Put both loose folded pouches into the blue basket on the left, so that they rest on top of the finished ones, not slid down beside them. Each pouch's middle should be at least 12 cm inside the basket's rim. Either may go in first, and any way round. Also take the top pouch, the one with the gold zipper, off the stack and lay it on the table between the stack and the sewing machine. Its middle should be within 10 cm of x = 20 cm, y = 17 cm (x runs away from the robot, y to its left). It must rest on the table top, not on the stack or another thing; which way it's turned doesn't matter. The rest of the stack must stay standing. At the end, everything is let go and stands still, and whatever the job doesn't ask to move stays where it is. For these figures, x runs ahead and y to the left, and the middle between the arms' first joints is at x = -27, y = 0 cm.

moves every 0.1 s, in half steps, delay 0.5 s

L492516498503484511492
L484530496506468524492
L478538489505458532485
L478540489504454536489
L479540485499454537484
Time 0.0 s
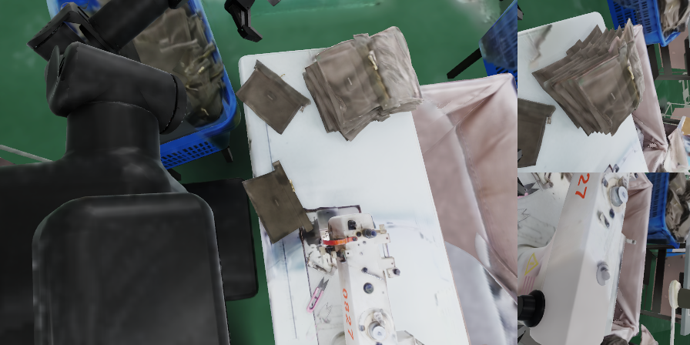C579 R537655162577557530537499407107e412625155 L512658373575557467461498408107e410628329

L481538483497454536489
L485538484493454535484
L488532483491456529489
L500518490494474517493
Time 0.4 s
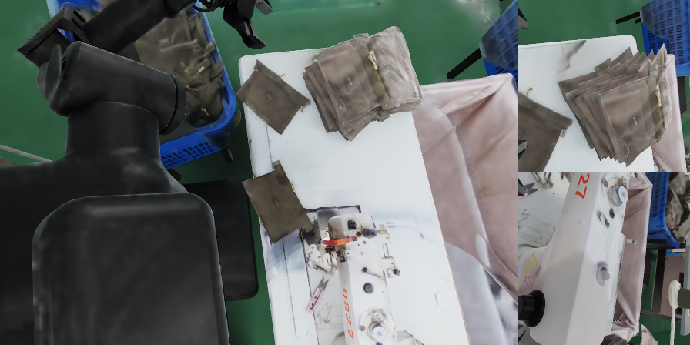C579 R537655162577557530537499407107e412625155 L508667373566574491492495400092e409629327

L478526497488460526489e512452569
L466536496481444537490e517446572
L459544490473430545485e512428579
L453550489465418549489e509418580
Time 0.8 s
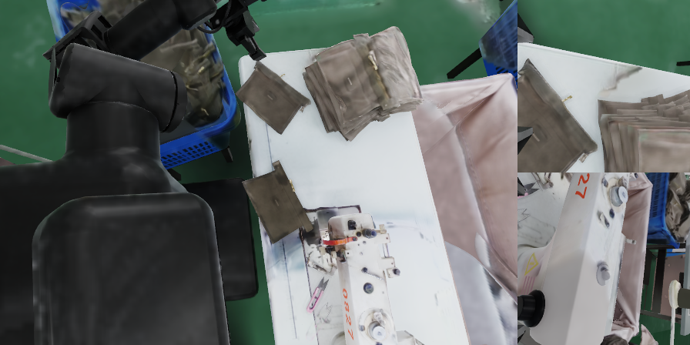C579 R537655162577557530537499407107e412625155 L504675370547588506524493403074e415633329

L439570489453408557484e511426573
L422592491446400563489e518442560
L420614497455418557492e524470539
L432626500469446542500e526498519
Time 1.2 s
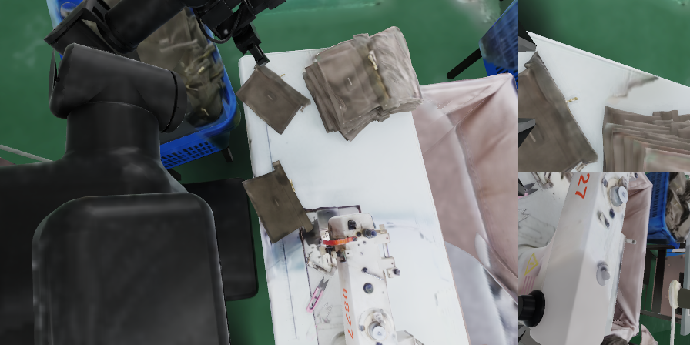C579 R537655162577557530537499407107e412625155 L504680369540591508537492407063e417629335

L467574498490484516500
L499514498
hold
hold
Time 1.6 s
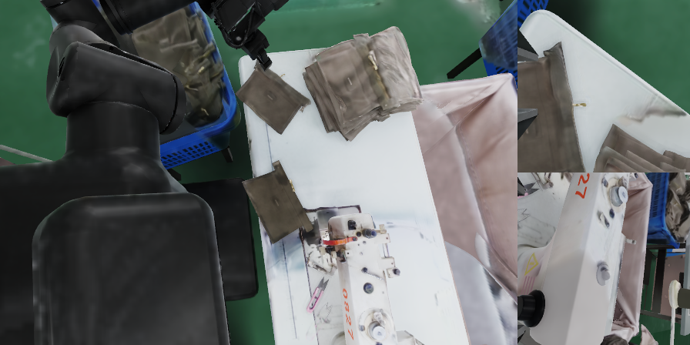C579 R537655162577557530537499407107e412625155 L499693367516599498577486437045e419622344

hold
L502504500500504500500
L502508500
L502510499500506502500
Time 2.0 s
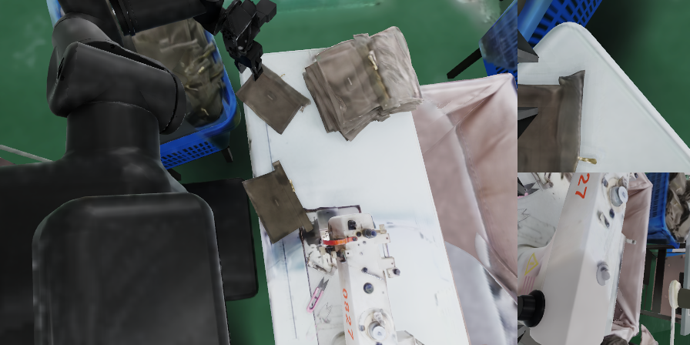C579 R537655162577557530537499407107e412625155 L495702366509599494582489443044e421622345

L500508498
L500506500
L498510500
L500510500
L498510500
L498510500
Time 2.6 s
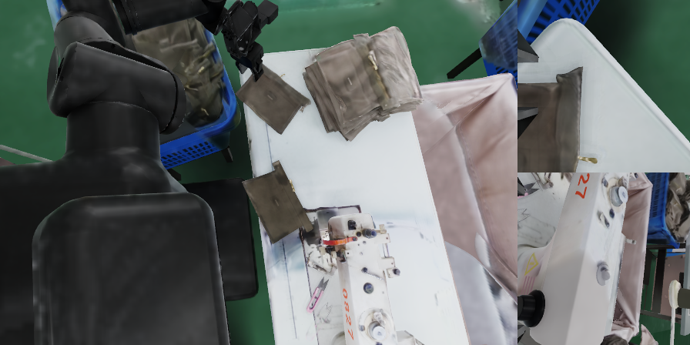C579 R537655162577557530537499407107e412625155 L495703366508599493580489441044e422622346

L498510500
L500510500
L498510500
L498510500
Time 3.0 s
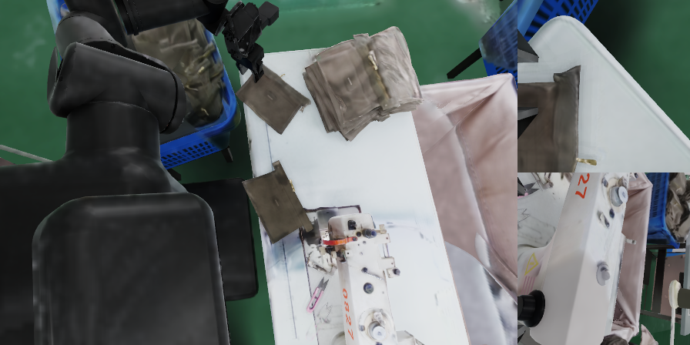C579 R537655162577557530537499407107e412625155 L495705366508599494580490440044e423622346

L500500500
L500500500
hold
hold
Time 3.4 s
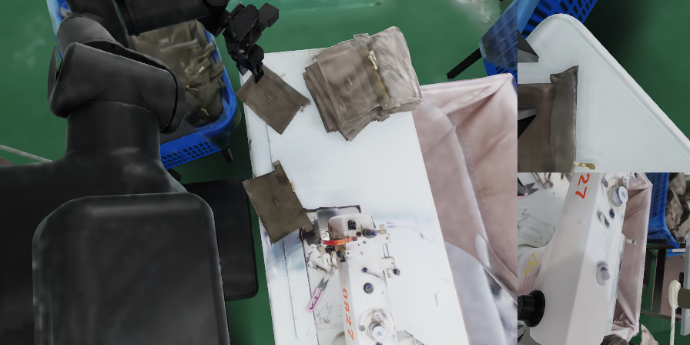C579 R537655162577557530537499407107e412625155 L496706366509599494580489440044e424622346

hold
L498500500500500498460
L498498500500500498460
L493500502502500500468
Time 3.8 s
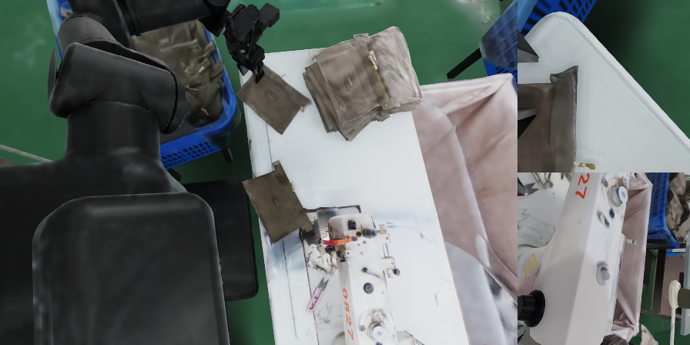C579 R537655162577557530537499407107e412625155 L496706366508599493579490440044e424623346

L492504500501500502483
L495502497500500502489
L495500497500500502489
L494502499500502502489
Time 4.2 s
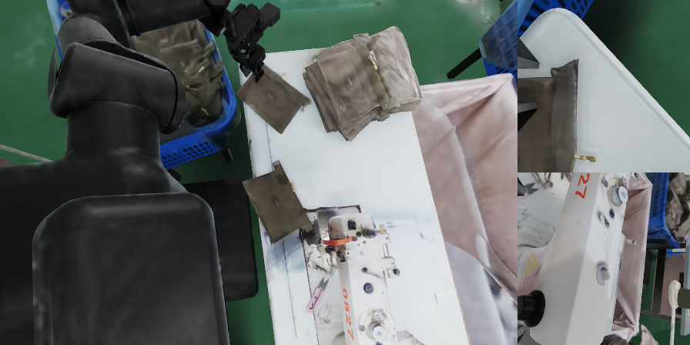C579 R537655162577557530537499407107e412625155 L497705367510599494579488440017e424623346

L496502499
hold
hold
hold
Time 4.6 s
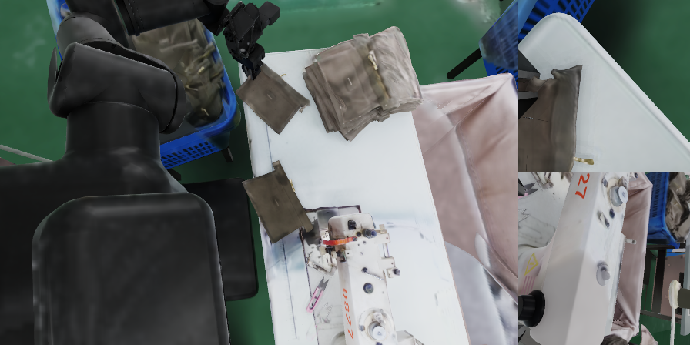C579 R537655162577557530537499407107e412625155 L496705367509599494580489441012e423622346

hold
L490462498501496502490
L482424498503494503490
L483392502505492503490
L479378501505490505491
L477372503505490503491e455416514
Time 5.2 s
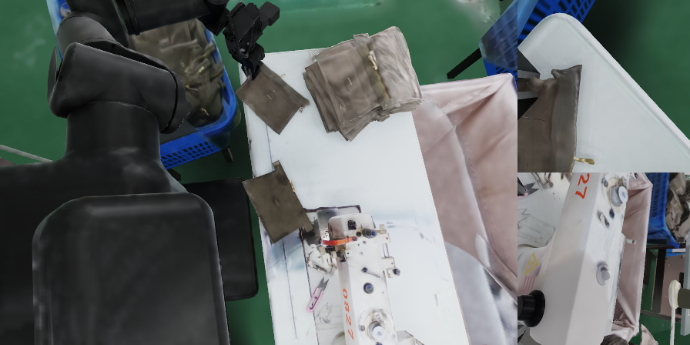C579 R537655162577557530537499407107e412625155 L496705367509599494579489440012e423622346

L474374504505490503491e455404514
L449384516506490508491
L433394529507488506491
L414428547505484503491e447428473
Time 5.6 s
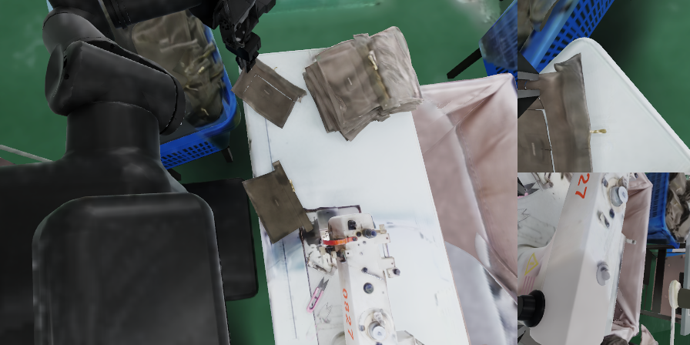C579 R537655162577557530537499407107e412625155 L491686366504600496583494445009e416614346

L401454558504482501491e449422471
L385482567501482504491
L388500570502482500491
L388514561502482500491e474470473
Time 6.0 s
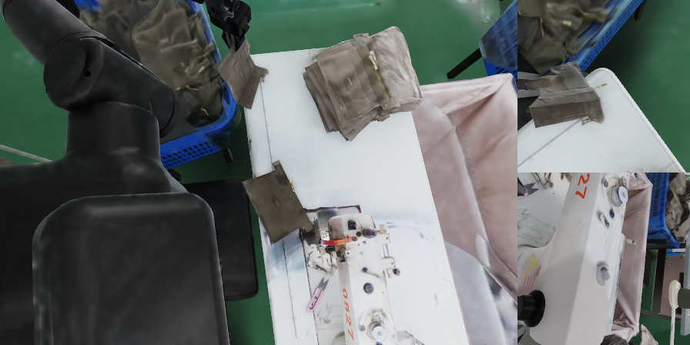C579 R537655162577557530537499407107e412625155 L481662368500600499588499452009e407600346

L388520553500482498491e479472476
L379530541500482502491
L383542531500482500491
L391550523500484498491
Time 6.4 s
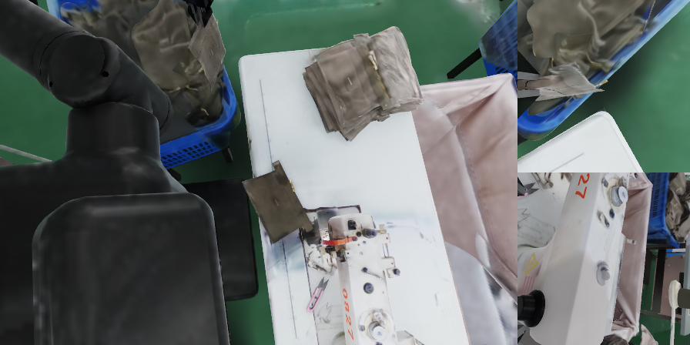C579 R537655162577557530537499407107e412625155 L460658380499600500592501462009e398590340

L394552520500484498491e491526479
L405556518501486496491e495520486
L406558516500488500491
L421564514500490498491
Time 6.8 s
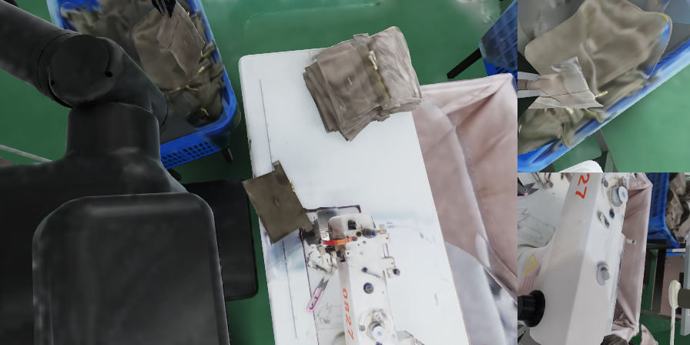C579 R537655162577557530537499407107e412625155 L436665389499600500596501472009e394590334

L435568513501492496491
L450570512501496494491e502490509
L452572511e502472517
L436572503
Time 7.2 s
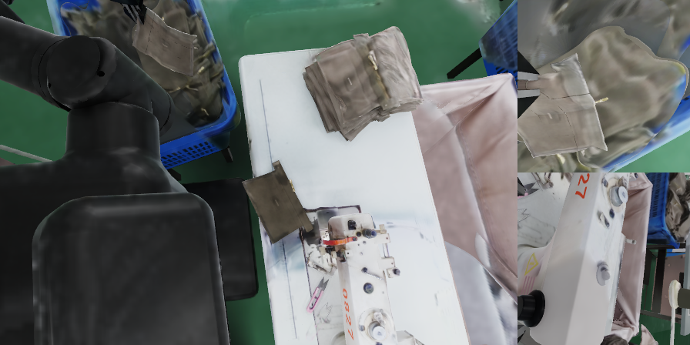C579 R537655162577557530537499407107e412625155 L413677393498600500598502481009e393596331

L442576500
L453574505
L457572506
L479540503498498500535
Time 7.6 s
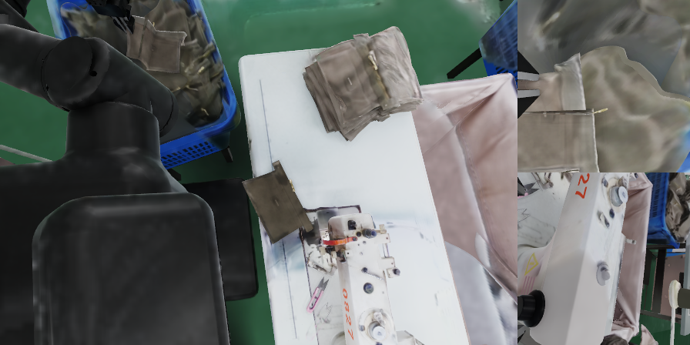C579 R537655162577557530537499407107e412625155 L403690395502600501599499485009e394601331

L498510500498498500535
L507498504500500498528
L507498504500500498510
L507498504
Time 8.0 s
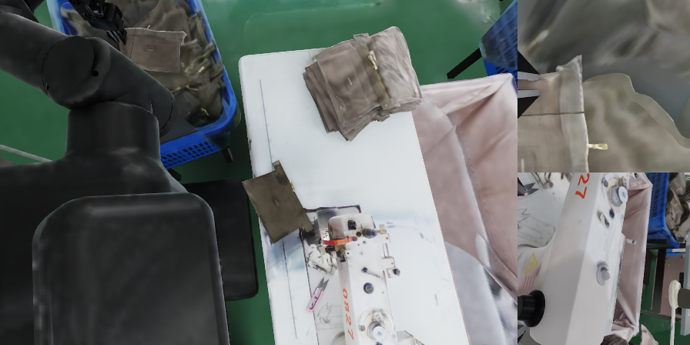C579 R537655162577557530537499407107e412625155 L391705396500600501599500484009e397602335

L505498503
L505498503
L503500503
hold
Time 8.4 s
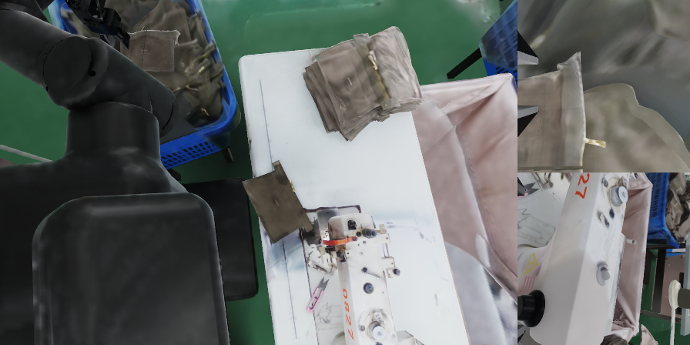C579 R537655162577557530537499407107e412625155 L388708396499600499599501485043e399604337

hold
hold
hold
L515464499
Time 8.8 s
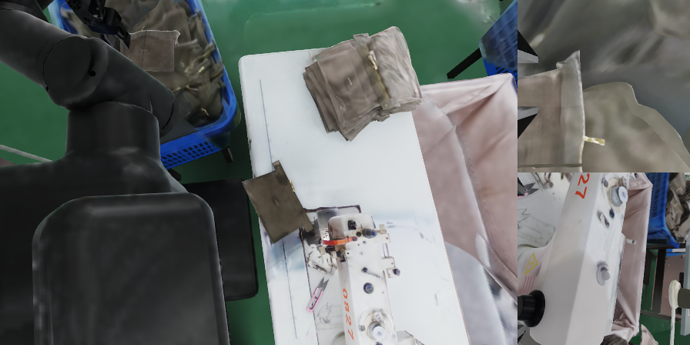C579 R537655162577557530537499407107e412625155 L389708396500600500599500485043e398602336

L525428498
L545410482502506500500
L562410464502510500500
L579442439501518496500
L585474422501524496500e463480440
L591496407499524496500e470476447
L583500403498526500500
L584502401498524500500
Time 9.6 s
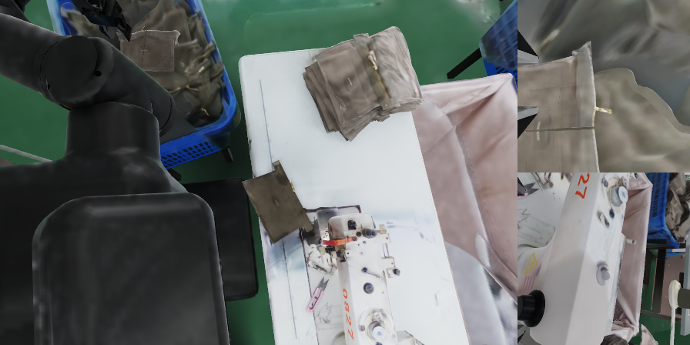C579 R537655162577557530537499407107e412625155 L398692392499600499598500482043e393598330

L591500405499524498500
L592502403499524496500e491482479
L591502405499524496500e492478490
L582502399496526499500
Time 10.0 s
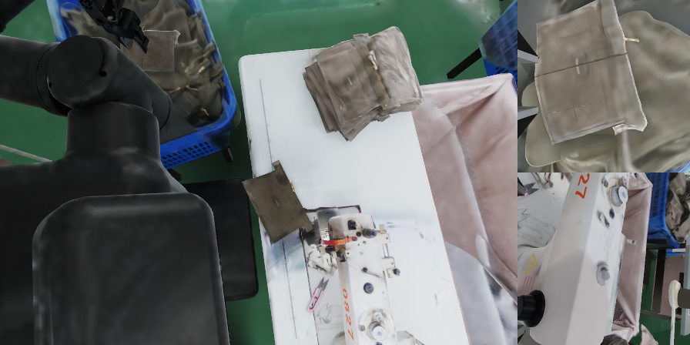C579 R537655162577557530537499407107e412625155 L416689375501600499594498467043e387596319

L586502400497526497500
L592502401497524497500
L594500401497524497500e511510530
L594500401497526495500e519514542
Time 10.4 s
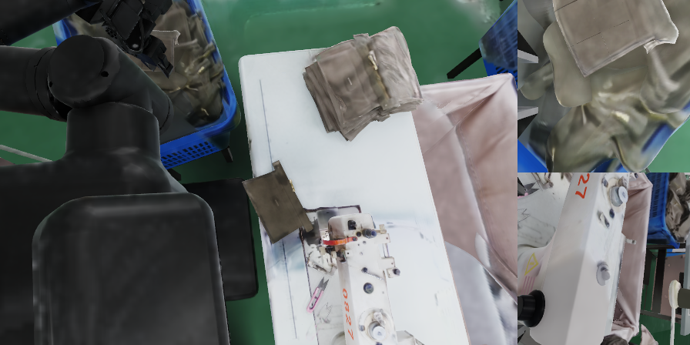C579 R537655162577557530537499407107e412625155 L434689356503600499587497452043e385596314

L587500398497526497500
L589500398495524497500
L593500397495526497500
L594500399495526497500
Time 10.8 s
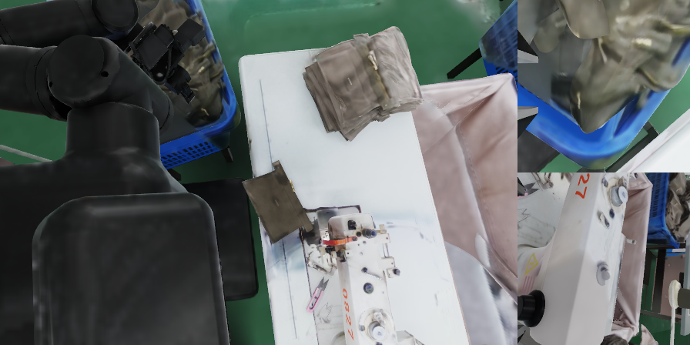C579 R537655162577557530537499407107e412625155 L453689338504600498578495438043e386598316

L595498398495526495500
L594500399495526495500e605568575
L595502398495526497500e627566578
L590522409497526497500
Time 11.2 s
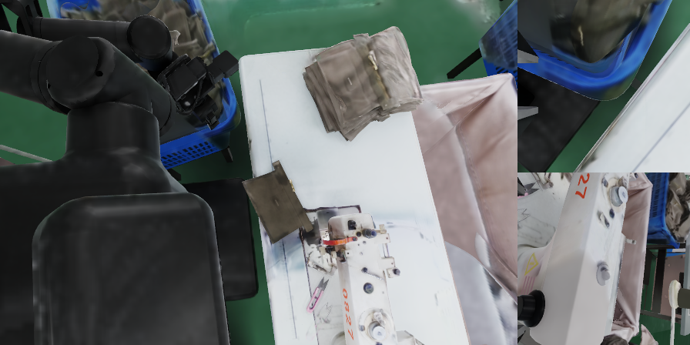C579 R537655162577557530537499407107e412625155 L470690319504600496566494425043e394606326

L592542419497526497500
L580556443499522498500e621562511
L569560461500520498500e603540507
L534538486502512500500
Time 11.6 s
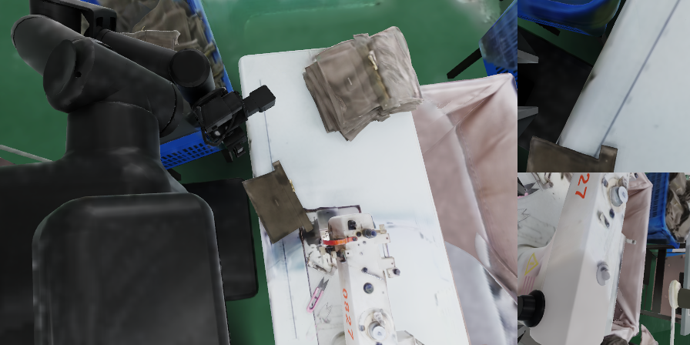C579 R537655162577557530537499407107e412625155 L489690299505600493553491415043e413621337

L514510493
hold
hold
hold
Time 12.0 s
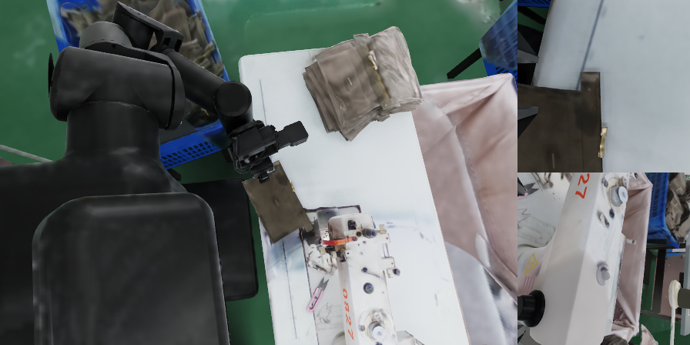C579 R537655162577557530537499407107e412625155 L504701287504599491539490408043e434633342

hold
hold
hold
L497510503
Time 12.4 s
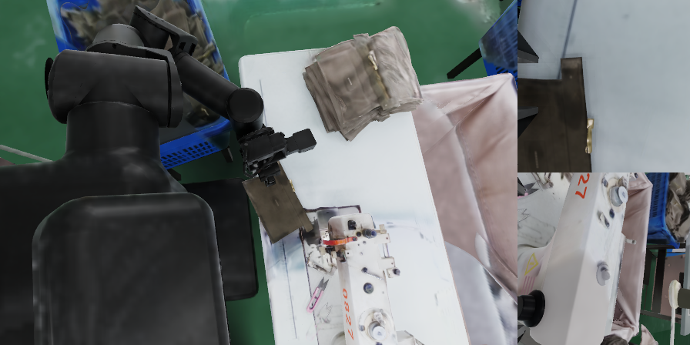C579 R537655162577557530537499407107e412625155 L506702286504599491537490408043e439635342

L497518505500496502500
L497518505
L500514502e511488515
L498506501500500500460e514484520
L499500504502502499460
L500498500500500498469
L500502502502500500487
L498502501502500500491e510492511
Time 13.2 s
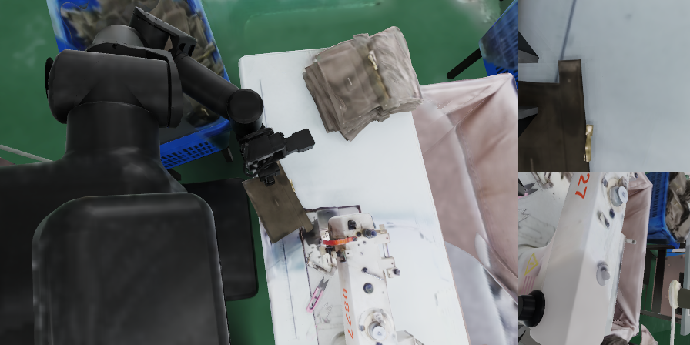C579 R537655162577557530537499407107e412625155 L506705287504599490538489408043e439635342

L498502501500500500491e507490512
L498500501500500500491
hold
hold
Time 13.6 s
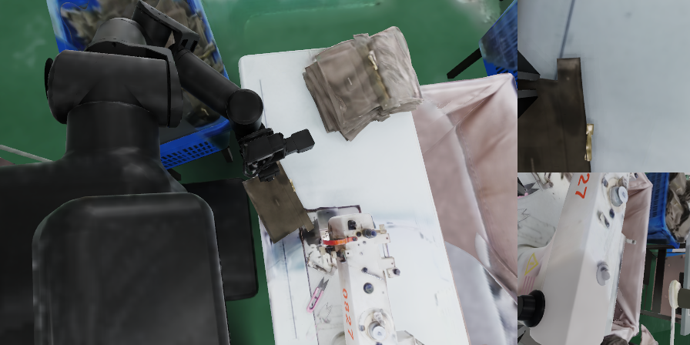C579 R537655162577557530537499407107e412625155 L506705287504599490538489408009e440633344

hold
L496462509501492502491
L494424517503484503491
L499390522506478499491
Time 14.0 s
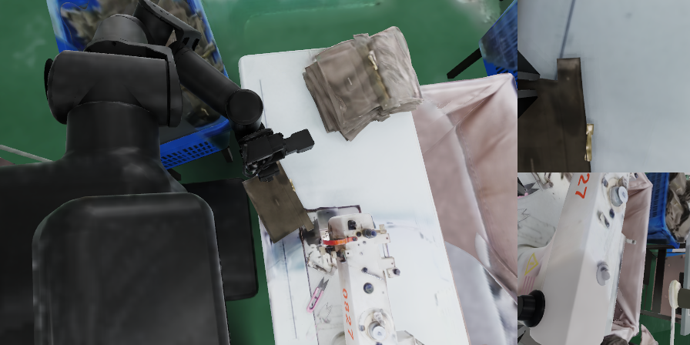C579 R537655162577557530537499407107e412625155 L506705287504599490538490408009e441632345

L494376525506476501491e508434551
L491372529504476501491e530398573
L490372535508476502491
L470384546508474502491
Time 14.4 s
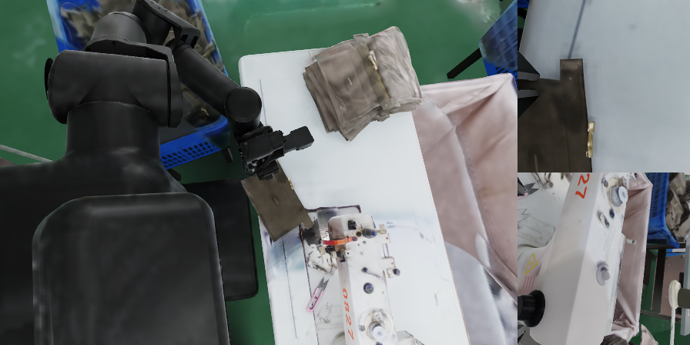C579 R537655162577557530537499407107e412625155 L505698289503600492544492410009e441628348

L457398559506472501491e424398517
L426424583503468503491e345404477
L407434605506464501491e284422425
L384456630508460502491e253416374
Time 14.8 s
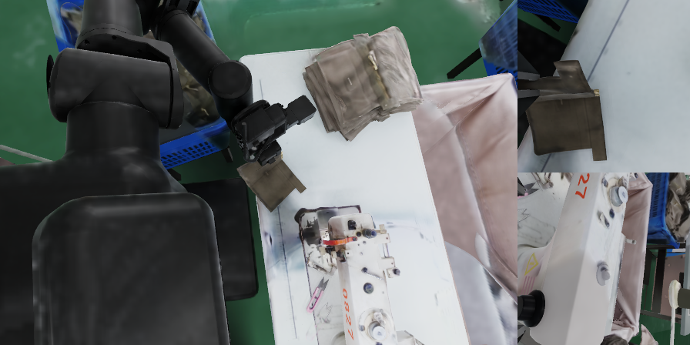C579 R537655162577557530537499407107e412625155 L502673295500600497561497421009e440614357

L372476644510460502491e270398345
L376492637509464504491e337392349
L394500614507468506491
L404502600503472503491
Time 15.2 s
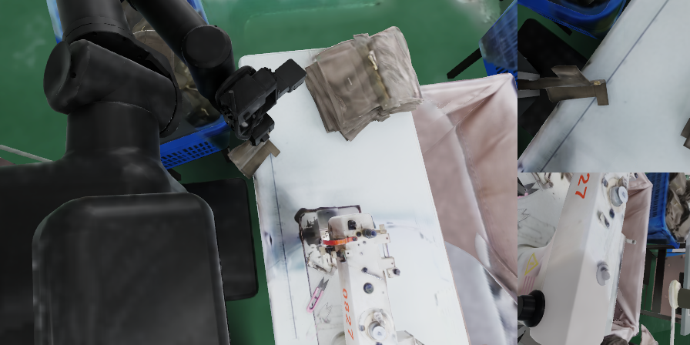C579 R537655162577557530537499407107e412625155 L496661302501600496571497429009e430600358

L407502597502472500491e465438426
L402510589502472500491e476444437
L389518582501476502491
L387532559500478502491
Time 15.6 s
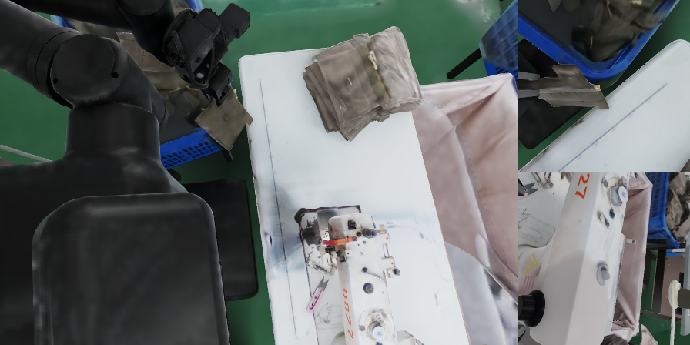C579 R537655162577557530537499407107e412625155 L471657329500600499586500449009e392583331

L384542544501478502491
L387550526500482500491e488502450
L389554518499484498491e491500459
L390558512498486501491
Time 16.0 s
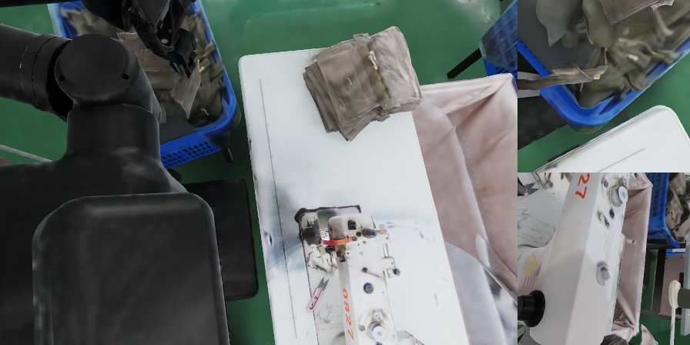C579 R537655162577557530537499407107e412625155 L451660346500600499594500465009e384575315

L398564512500486500491
L417570513500490498491
L425574511499492498491e500516508
L440576508499494498491e503506521
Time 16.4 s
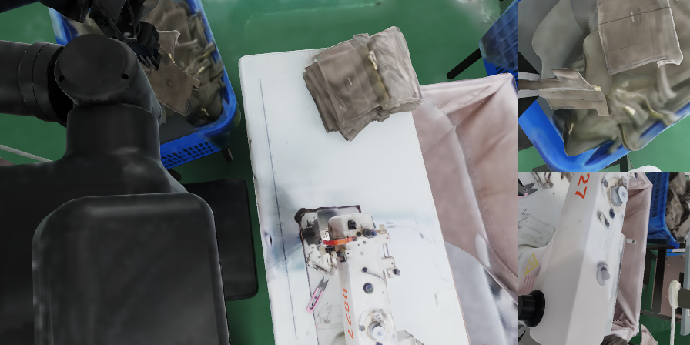C579 R537655162577557530537499407107e412625155 L431668353500600500597500476009e382576305

L437574505
L447578506
L453580507
L457576506e508522533
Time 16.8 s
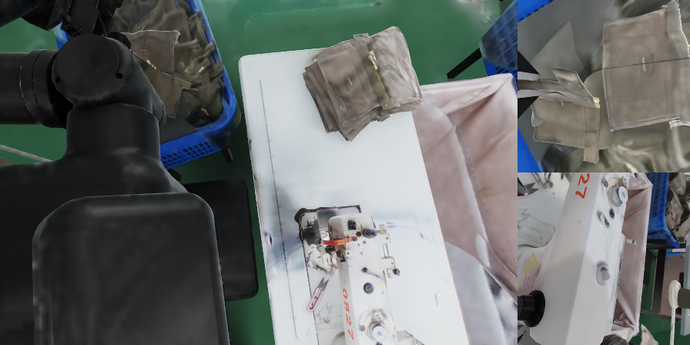C579 R537655162577557530537499407107e412625155 L409683357501600500599499484009e381582301

L459572507e509518539
L471540499498500501535
L493512496498500500535
L506500501500500498528
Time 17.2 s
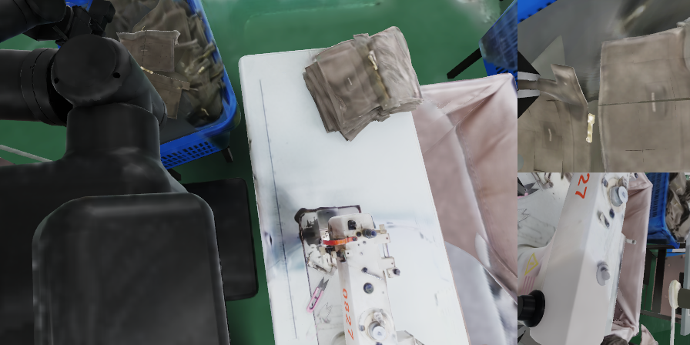C579 R537655162577557530537499407107e412625155 L396699358499600500599501484009e382586305

L503500503500500500510e501492506
L503500503e500492508
hold
hold
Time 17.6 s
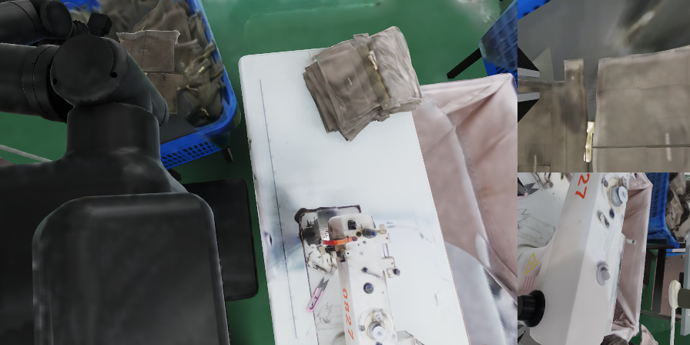C579 R537655162577557530537499407107e412625155 L390708358499600499599501485025e383589309

hold
L516464502502496492500
L528428503503494486500
L539398508507492481500
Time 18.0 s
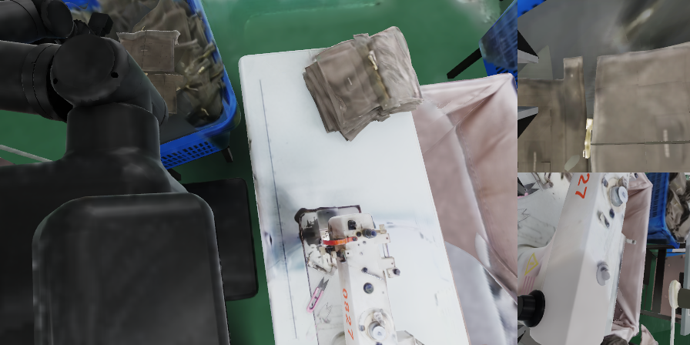C579 R537655162577557530537499407107e412625155 L390708359499600499599501485043e383588309

L554388507506490477500e500410475
L575396506506490475500e505414481
L586412500508492477500
L608438495506494475500
L620456496506494475500e504472491
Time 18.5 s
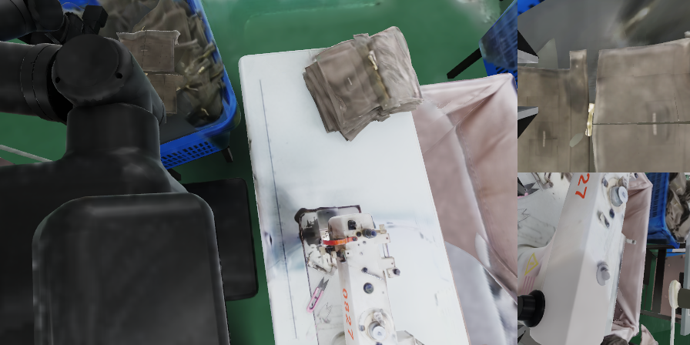C579 R537655162577557530537499407107e412625155 L396696359509600502599491490043e382581306

L629468496507494473500e504476501
L625474487506496477500
L627474488506494475500
L632472491507494473500e501504506
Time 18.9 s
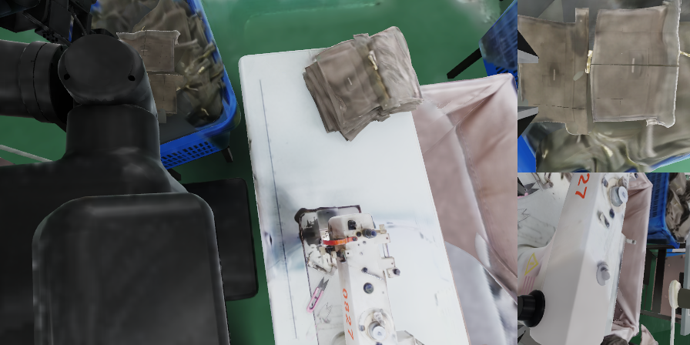C579 R537655162577557530537499407107e412625155 L412679359525597506597475496043e382569301

L631470493509496473500e503500521
L629474484506498475500
L631474485506496475500
L635472487509496473500e500542533
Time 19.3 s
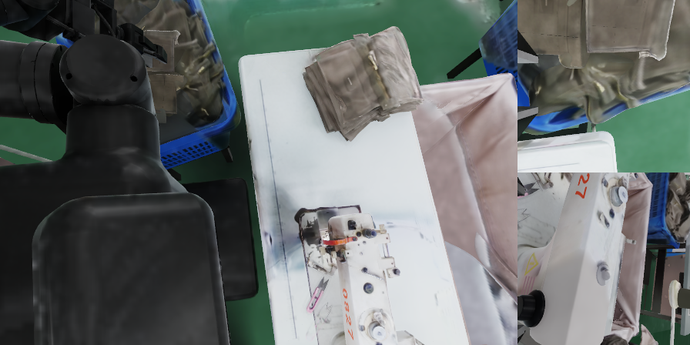C579 R537655162577557530537499407107e412625155 L440671359544589514590456499043e382568300

L635470487509496471500e505544548
L632472483508498475500
L633472485508498475500
L637468486509498473500
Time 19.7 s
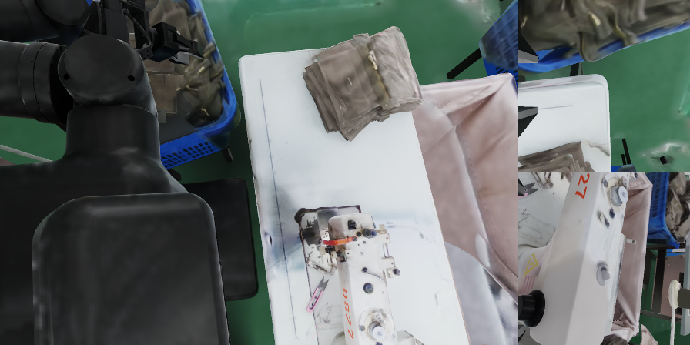C579 R537655162577557530537499407107e412625155 L466666358558578522580440499043e382573302

L637470488510498474500e540612563
L637472486511500472500e556616565
L636484492508500475500
L632496505508498477500
